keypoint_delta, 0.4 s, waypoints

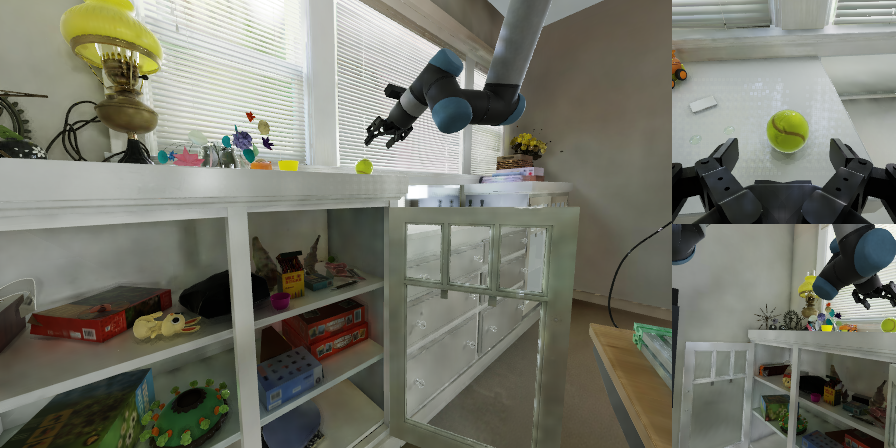R 140 -163 845, -47 50 73, 85 1 53, 85. Camera -64, 0 11 99, 100 2 0

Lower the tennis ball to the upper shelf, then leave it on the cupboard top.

R504500500496499498504499503
